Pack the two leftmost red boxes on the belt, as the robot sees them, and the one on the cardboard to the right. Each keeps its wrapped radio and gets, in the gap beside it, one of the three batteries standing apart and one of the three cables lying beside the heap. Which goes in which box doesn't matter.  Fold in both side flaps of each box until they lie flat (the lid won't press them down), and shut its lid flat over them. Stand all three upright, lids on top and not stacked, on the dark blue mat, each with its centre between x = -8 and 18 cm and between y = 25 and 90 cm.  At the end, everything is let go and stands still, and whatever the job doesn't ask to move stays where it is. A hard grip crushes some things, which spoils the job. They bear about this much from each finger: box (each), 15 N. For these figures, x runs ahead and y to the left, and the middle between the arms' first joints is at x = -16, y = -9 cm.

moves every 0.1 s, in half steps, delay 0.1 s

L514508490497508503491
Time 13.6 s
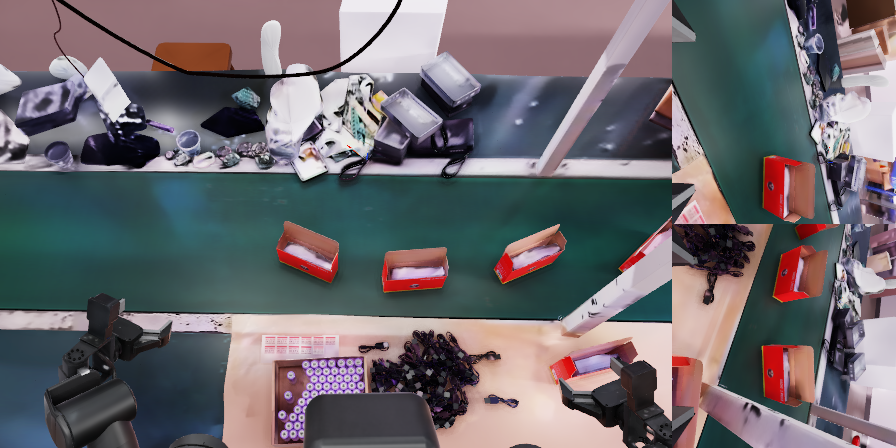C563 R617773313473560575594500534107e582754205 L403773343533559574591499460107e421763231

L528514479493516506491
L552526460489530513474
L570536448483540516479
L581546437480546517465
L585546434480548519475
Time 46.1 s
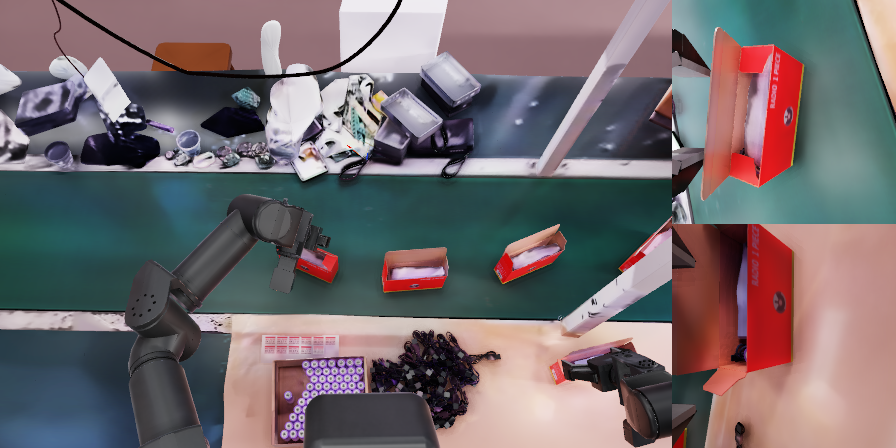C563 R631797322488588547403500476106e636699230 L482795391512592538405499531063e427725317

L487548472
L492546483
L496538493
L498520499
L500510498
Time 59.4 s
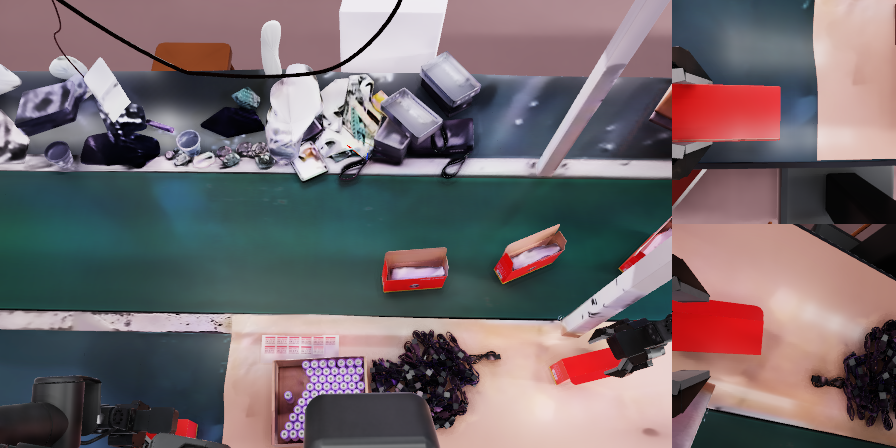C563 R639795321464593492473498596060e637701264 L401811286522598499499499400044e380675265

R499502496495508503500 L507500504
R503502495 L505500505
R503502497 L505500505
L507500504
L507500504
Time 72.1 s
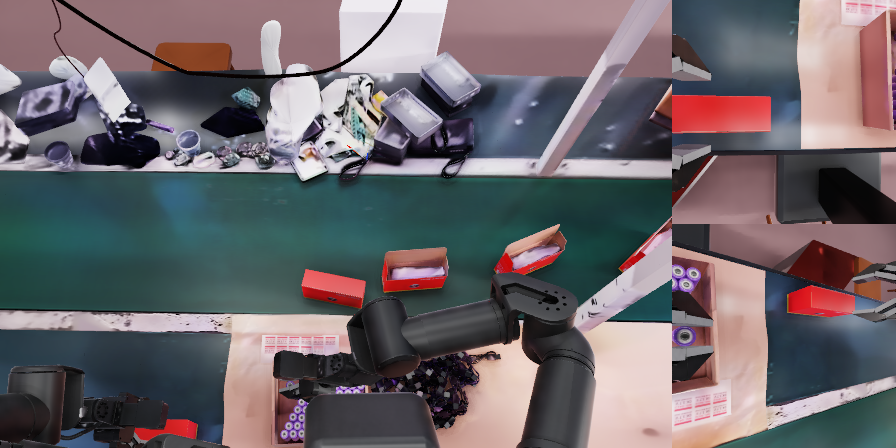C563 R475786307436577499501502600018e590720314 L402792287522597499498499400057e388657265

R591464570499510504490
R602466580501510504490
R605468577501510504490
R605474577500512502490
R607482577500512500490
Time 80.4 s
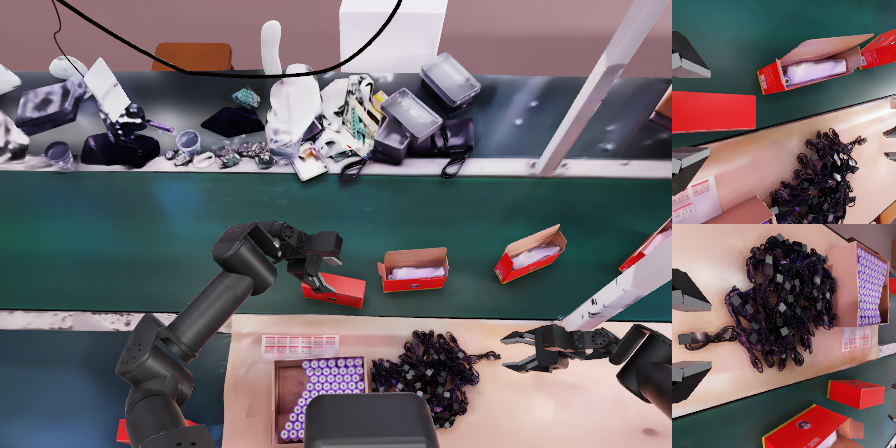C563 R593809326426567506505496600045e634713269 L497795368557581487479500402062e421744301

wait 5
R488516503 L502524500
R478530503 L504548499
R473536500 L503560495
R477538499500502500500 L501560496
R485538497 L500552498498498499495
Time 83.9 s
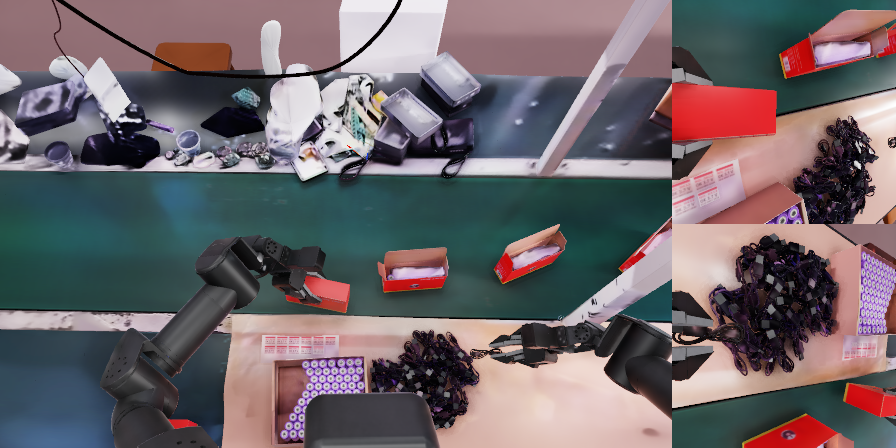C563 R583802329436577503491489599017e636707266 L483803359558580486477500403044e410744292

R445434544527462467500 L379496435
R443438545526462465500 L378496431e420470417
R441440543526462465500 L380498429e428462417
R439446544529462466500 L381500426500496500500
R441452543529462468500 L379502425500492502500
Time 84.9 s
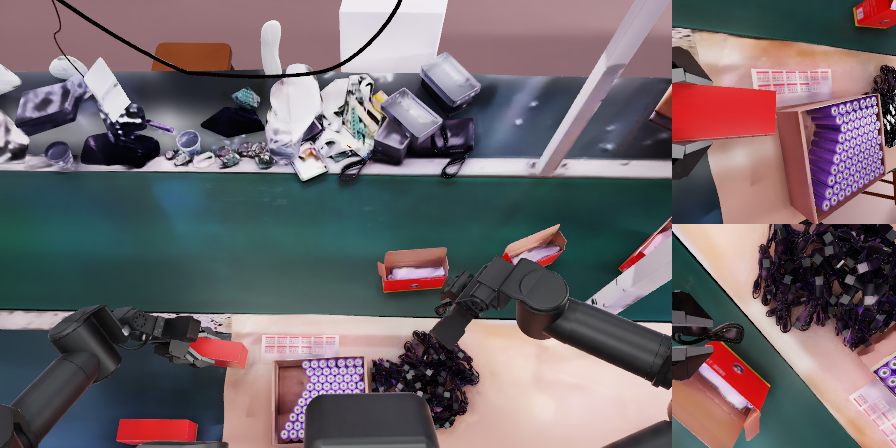C563 R557781351489596524421477556017e628702287 L423802323560580495489502401044e378710261

R440496541532462472500 L400512421495488503500
R440506541533462473500 L423510438496492501500
R443512543533462475500 L439510453496492501500
R444516540531462476500 L459520467498494500500e501498504
R444514542533462475500 L467534473e500518498
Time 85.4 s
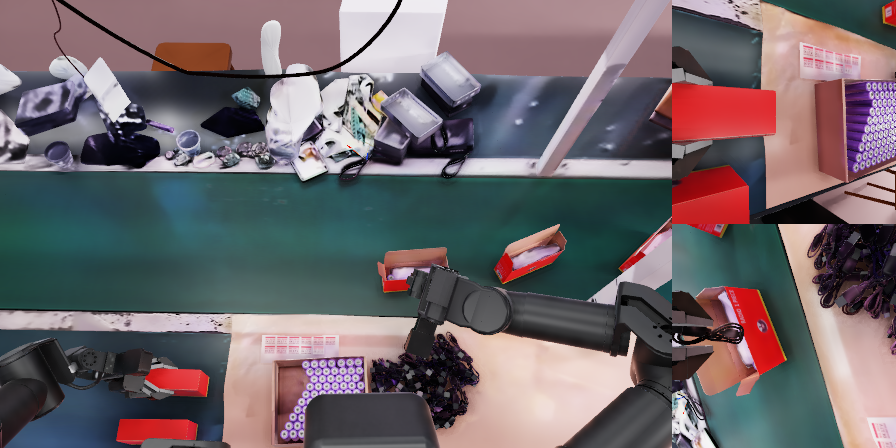C563 R541782362498586551403487518017e617703301 L405805310559580498497500400044e376699260

R451514537530468478500 L484534485
R460514528522474482500 L495530497
R474510521516482488500 L501514504
R483506516512488491500 L499502504
R492502508505494495500 L499500504
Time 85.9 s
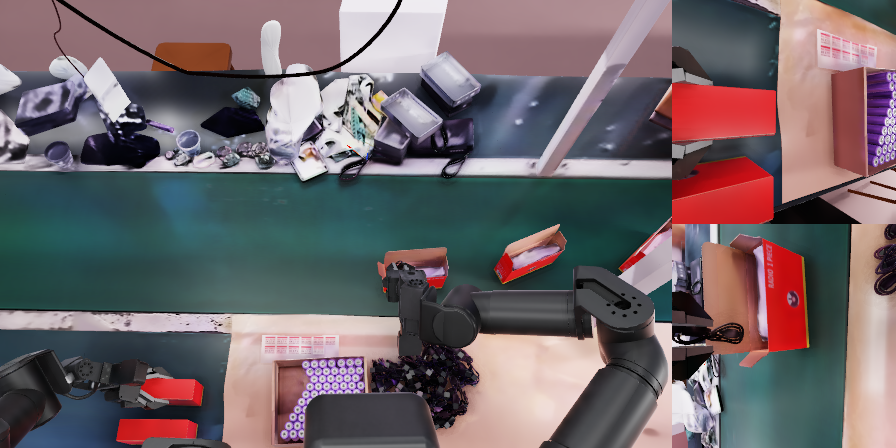C563 R532784369496574567400499495017e608704309 L403810307560580497497499400044e376704259

L499500504
L499500504
L499502504
L499502504
L499500504
L499500504
L499500504
L499500504
L499500504
L499500504
L499500504
L499500504
R499514513501500504500 L499500504500498502515
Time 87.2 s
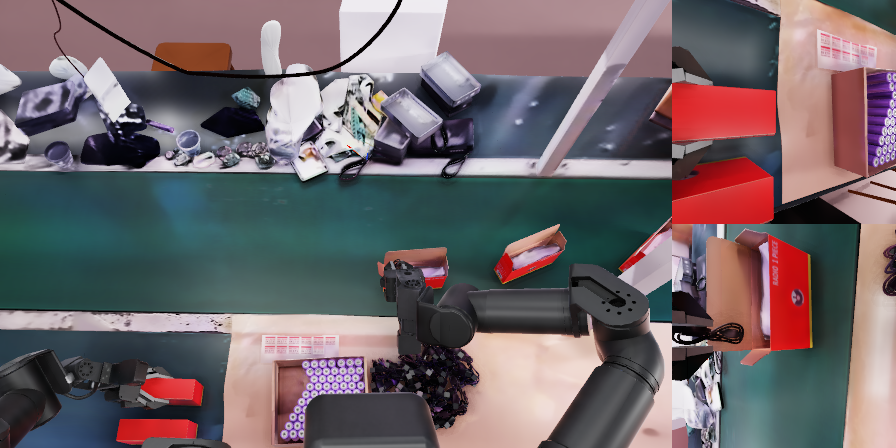C563 R532784370496574567400500495017e607705310 L403810307560580497497499400044e376704259

R498530525500500508500 L499500502500498502515
R501536522499500506500 L500500498500500500510
R502532516499502504500
R502526508 L501478498
R500524502 L501454498
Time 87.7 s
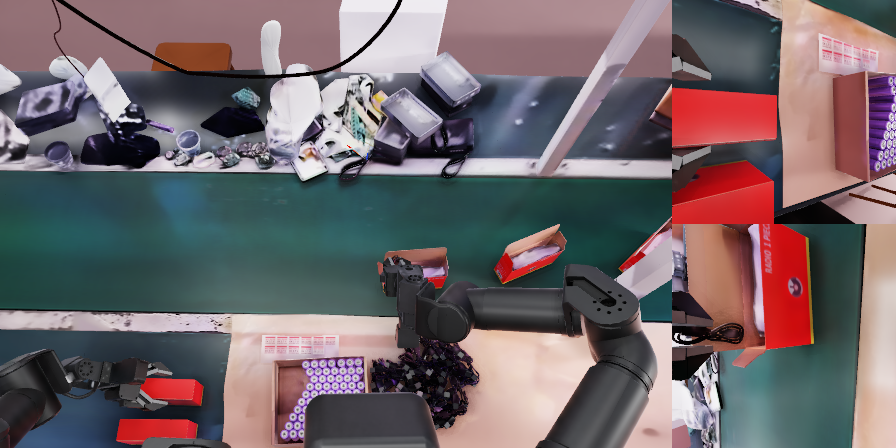C563 R531791375493574567400495495017e605707310 L403809308559580499498500400058e377700261

R497522503 L500430498
R495520505 L499418494
R497522505501500504500 L499434494
R499526504499500506500 L499456494
R504532499498500509500 L501480496
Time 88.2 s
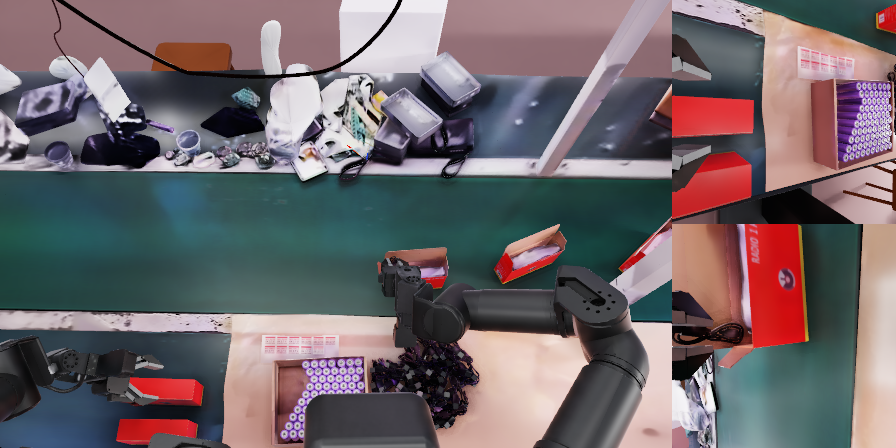C563 R531796376491574567400493494017e604711311 L403793308559581498498499400058e378684265

R506532499498500511500 L500494500
R510534498500500510500
R510532500500502508500
R508522498
R506508499
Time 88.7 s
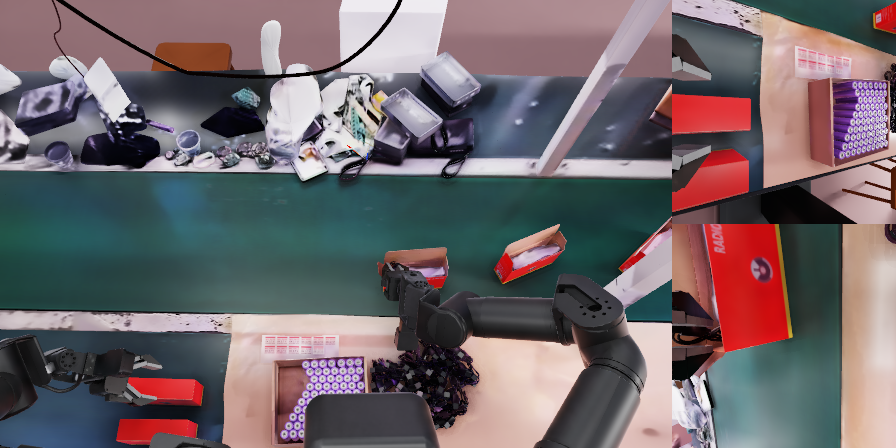C563 R531803376485573567401485494017e604714309 L403792308559581498497499400058e378682266

hold
hold
R504500499500500502514
R506500501500500502507
R506502499
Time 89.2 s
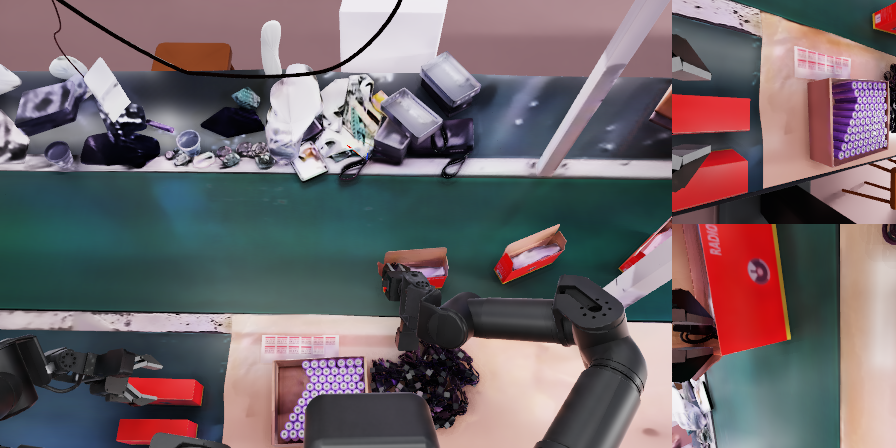C563 R532803376485573567401484494026e605714309 L403792308559581498498499400058e378682266

hold
R502488500
R502472500
R505470505494500493523
R506474509489500488523
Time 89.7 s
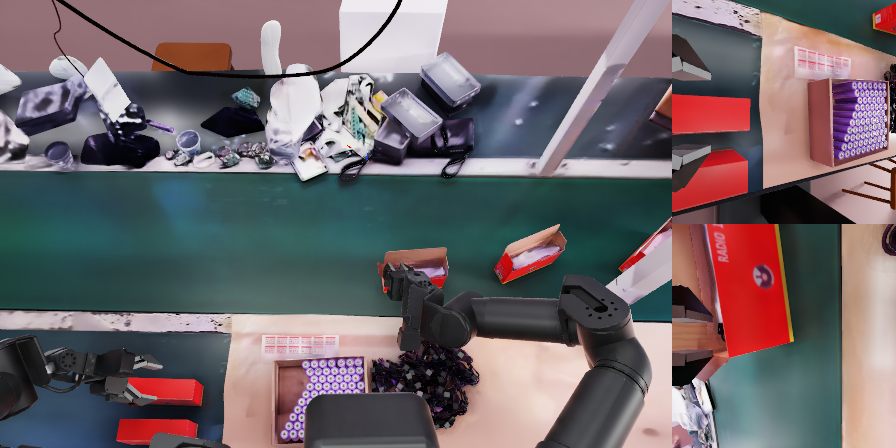C563 R533801375486575565401486495031e605712309 L403792308559581498498499400058e378682266

R506478517484498485540
R511486518479498480540
R509488518486498483540
R504490517491498490535
R502496508495498495522
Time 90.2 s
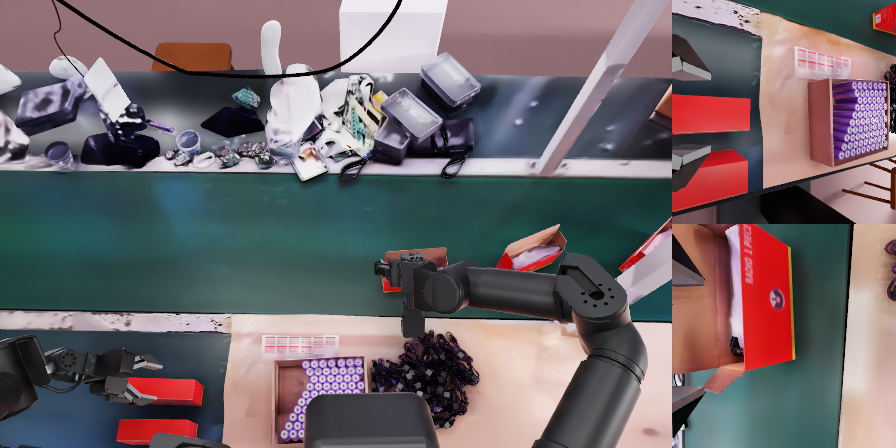C563 R536799378497585552400499495095e601705313 L403792308559581498498499400058e378682266

R499496506501500498511
hold
hold
hold
hold
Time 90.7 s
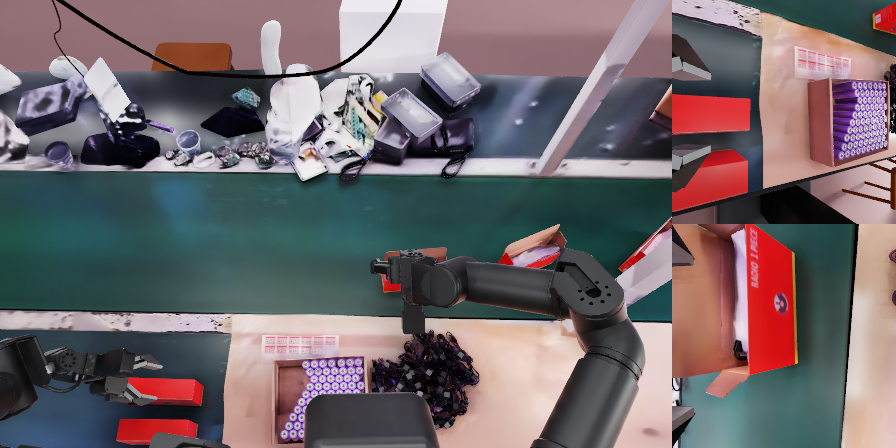C563 R536798379498585552400500495107e599705314 L403792308559581498498499400058e378682266

R490510502
R483520506
R489532505
R496540501
R506534499
R512522499
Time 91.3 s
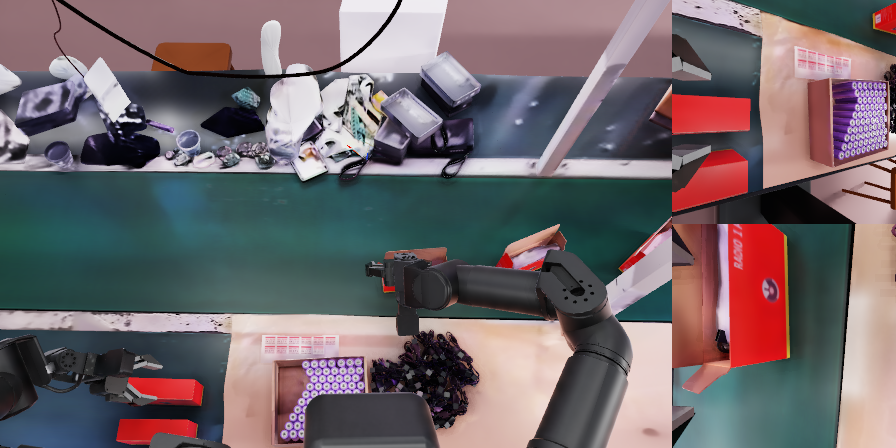C563 R533805379497585552400500495107e597707315 L403792308559581498498499400058e378682266

R528502504
R543492506
R545494508
R543502506
R532514503
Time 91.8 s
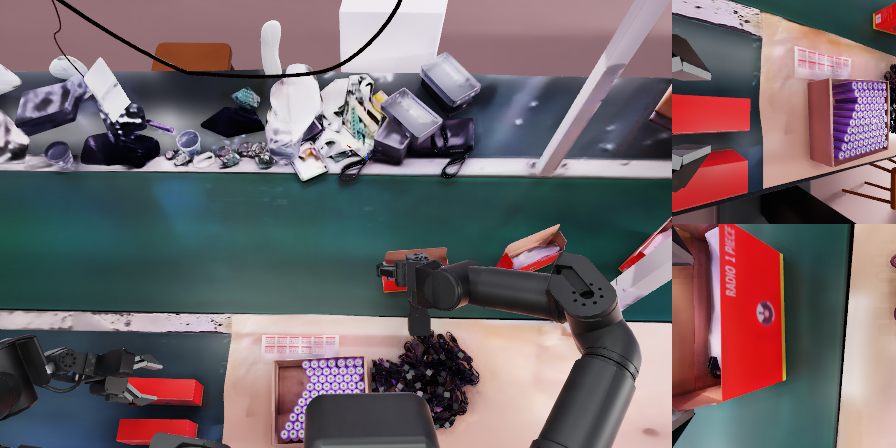C563 R541806380497585552400500494107e600707314 L403792308559581498498499400058e378682266

R528522504
R523520503
R523514503
R517482504
R517456502
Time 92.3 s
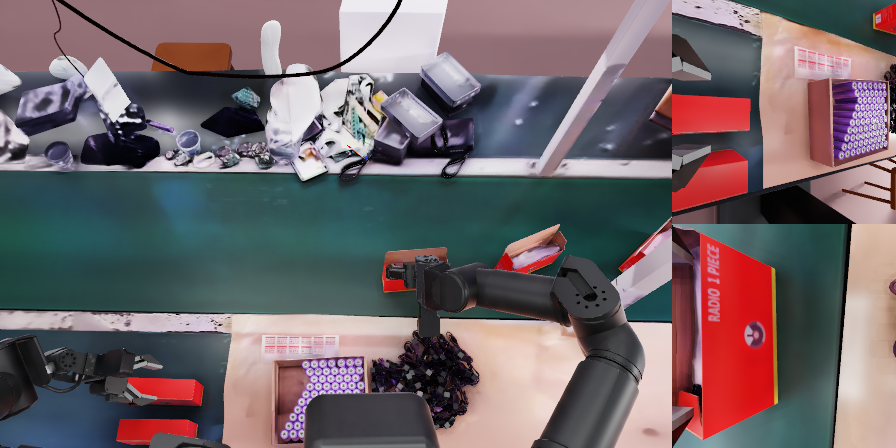C563 R546808380497585552400500494107e602707312 L403792308559581498498499400058e378682266

R516446506
R518452508
R526472506
R534486506
R532510505
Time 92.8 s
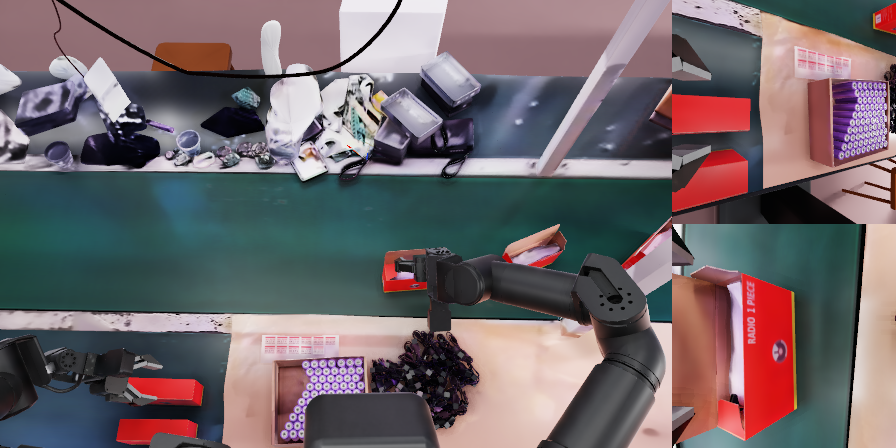C563 R551800380497585552400500495107e606702310 L403792308559581498498499400058e378682266

R524524504
R508530500
R498526499
R479512497
R467502498
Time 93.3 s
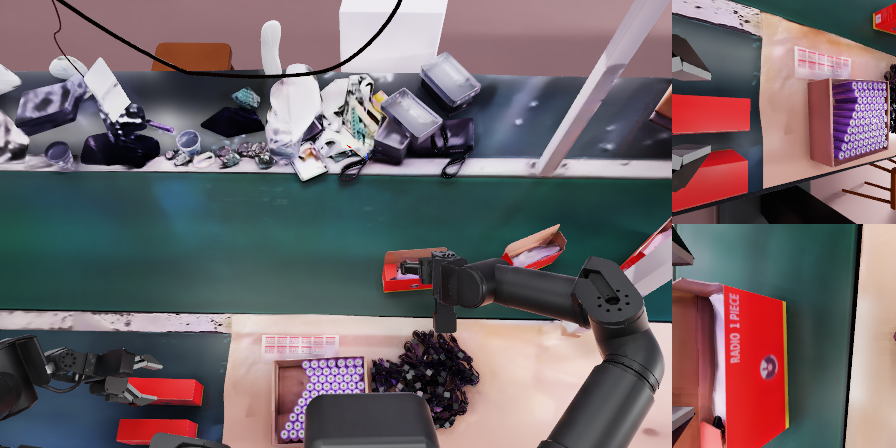C563 R553805381498585552400501495107e606704310 L403792308559581498498499400058e378682266

R460504497
R460512497
R473520498499500504500
R481524498498500507500
R494514499
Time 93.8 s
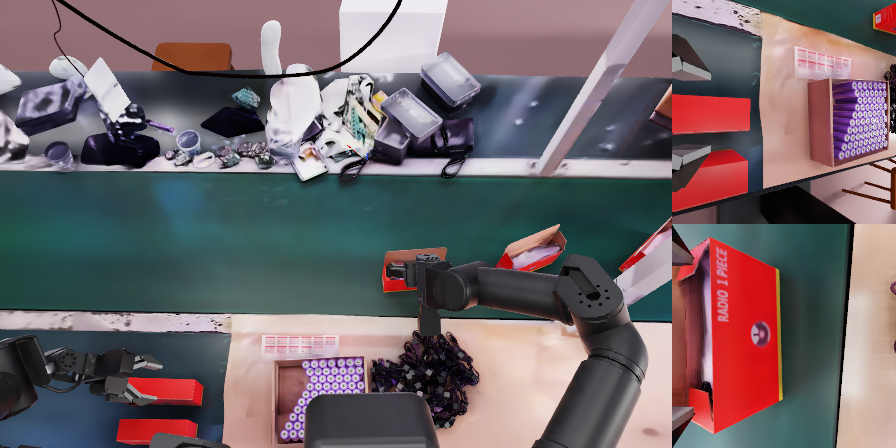C563 R545809380495585552400498494107e602706313 L403792308559581498498499400058e378682266

R496504501
R500482502
R502466501
R505434503492504500482
R504412501483508498482
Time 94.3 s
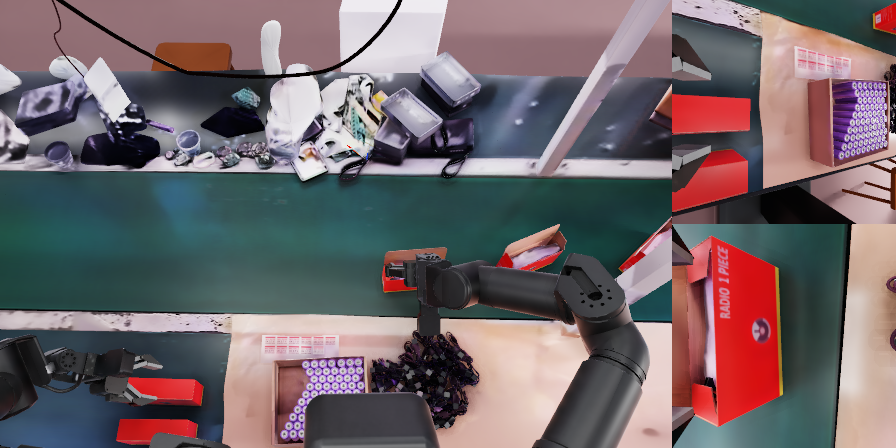C563 R545804378496588548400498496103e602703313 L403792308559581498498499400058e378682266

R500408510483508498468
R500420508481508498478
R502444508485508497480
R498458511491506498489
R499480504496502499494
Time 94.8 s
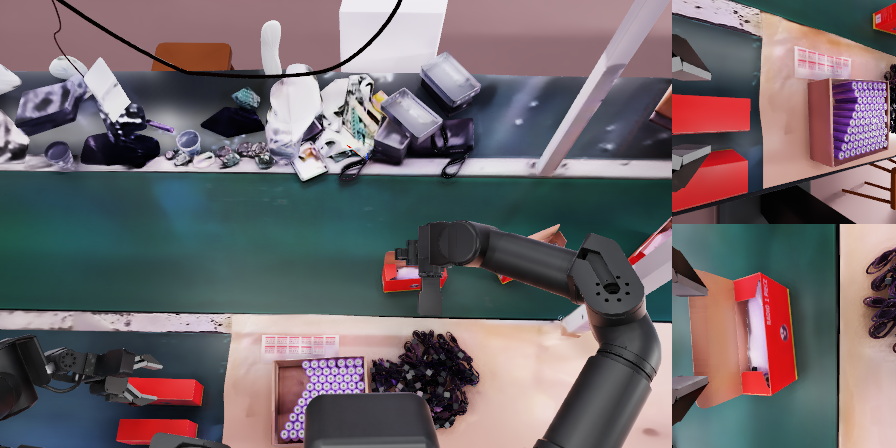C563 R545788378501594533400500503065e601693314 L403792308559581498498499400058e378682266

R499490506
R500496502
R500496502
R501496504
hold
Re505508497
Re505508497
hold
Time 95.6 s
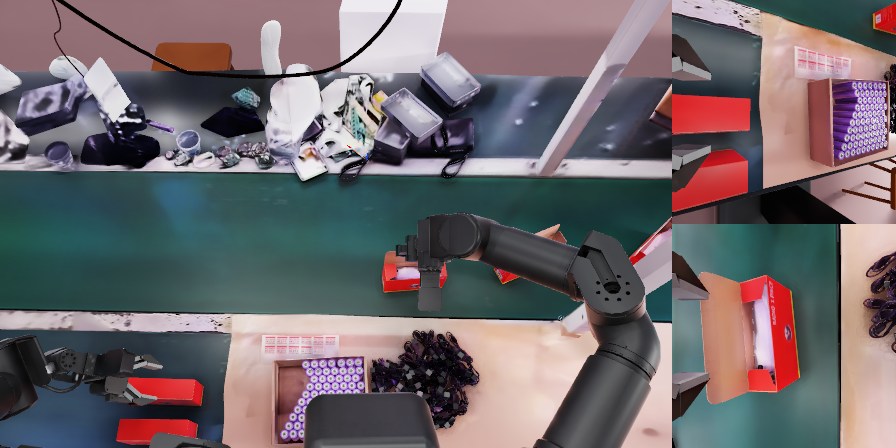C563 R545786379501594533400500503064e600693315 L403792308559581498498499400058e378682266

hold
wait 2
R499500523
R497502546
R494502551
R494504545
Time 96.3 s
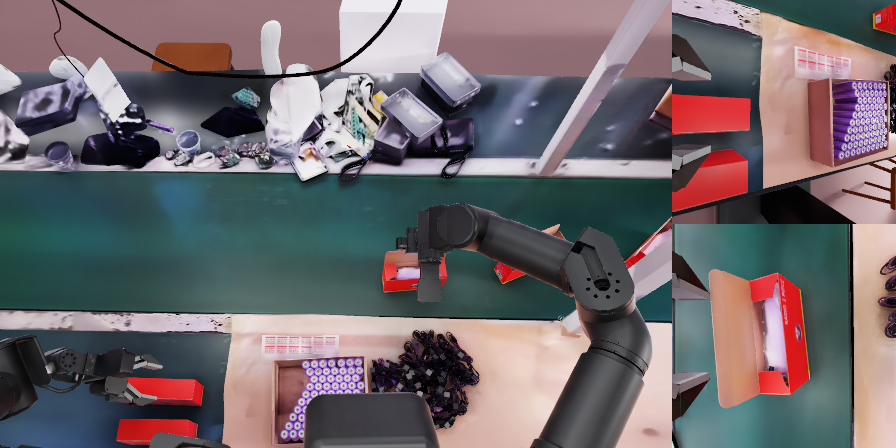C563 R545786386501594533400500503064e596694316 L403792308559581498498499400058e378682266

R497516530
R498528517
R500538502
R499538496
R500524482
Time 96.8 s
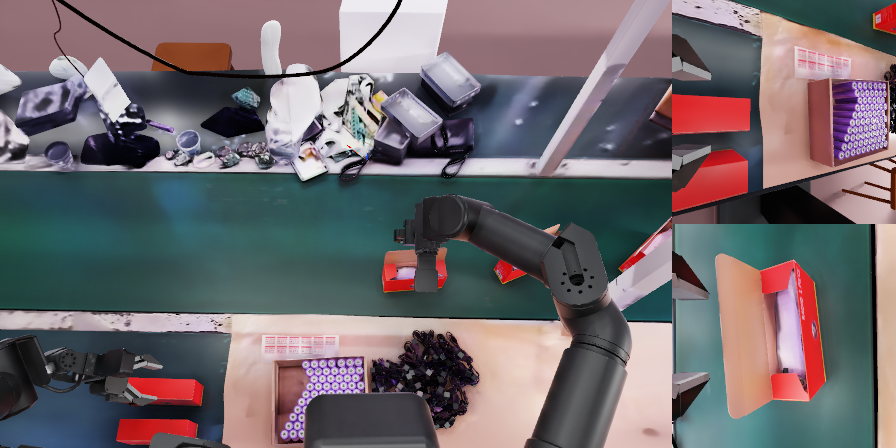C563 R545793390501594533400500503064e592697318 L403792308559581498498499400058e378682266

R501510469
R502506458
R503506452
R503516452
R502526458
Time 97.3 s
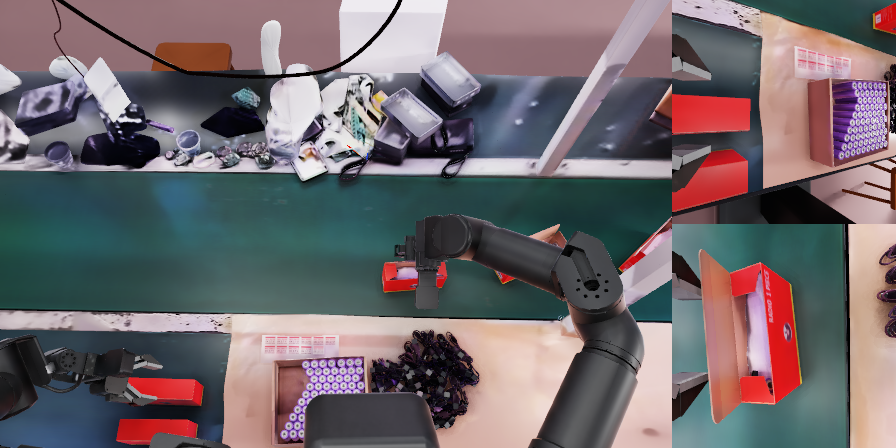C563 R545795381501594534400500503064e597699316 L403792308559581498498499400058e378682266

R502540465
R501548471
R500542482
R500534492
R498518499
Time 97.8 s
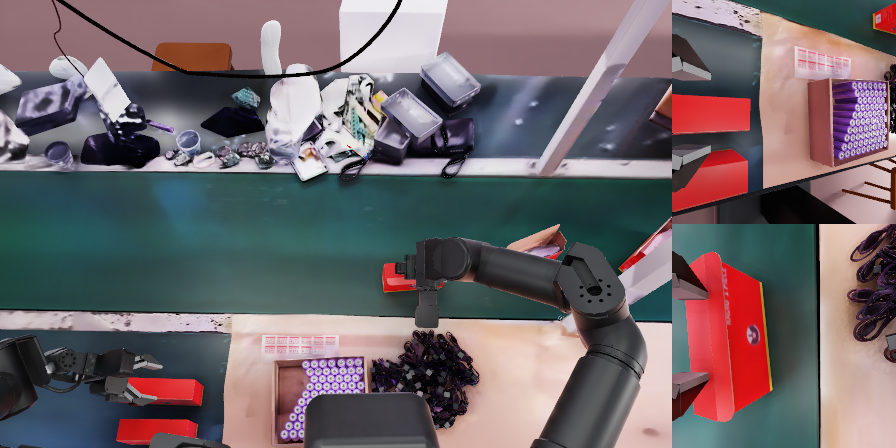C563 R546804375501594533400500503064e600702314 L403792308559581498498499400058e378682266

R500508498
R498484499500502500500
R498466499
R497464503496514507500
R497474505490526511500
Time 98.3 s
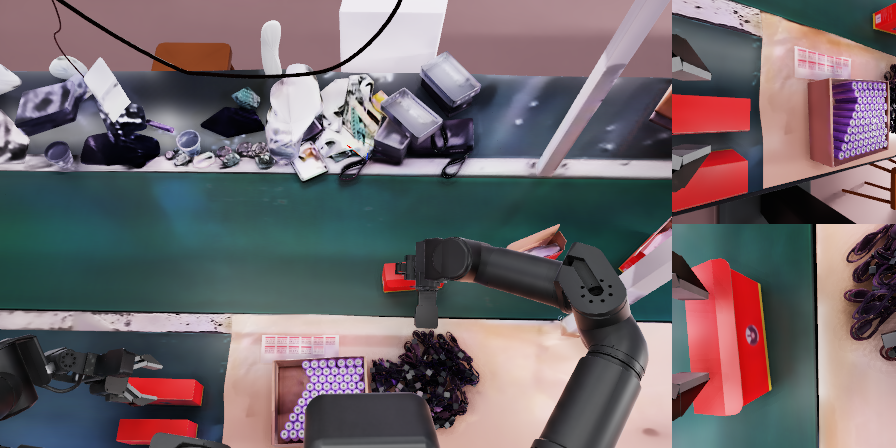C563 R545801374501595531400498508064e600702314 L403792308559581498498499400058e378682266

R499482504487538514500
R499488502484544518500
R500492502480548519500
R500494502480550519500
R499496504482550519500
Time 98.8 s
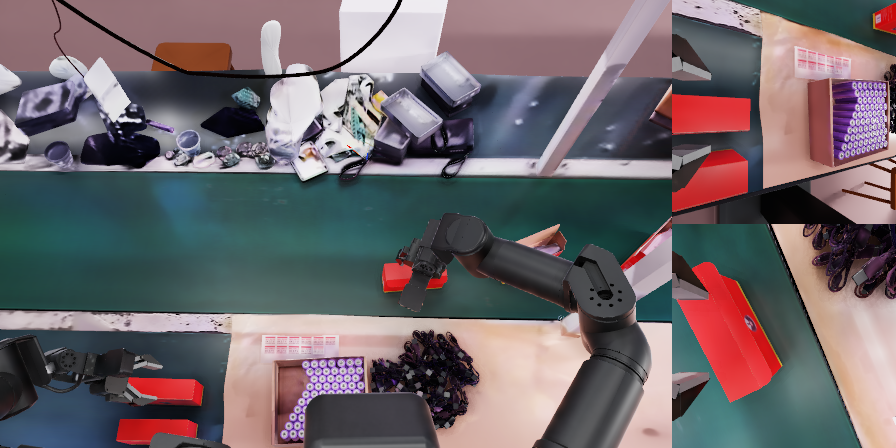C563 R545797375495599516413488548064e602704313 L403792308559581498498499400058e378682266

R500500502480550519500
R500500500480548519500
R500498502480548519500
R499498502480550519500
R499498502480550519500
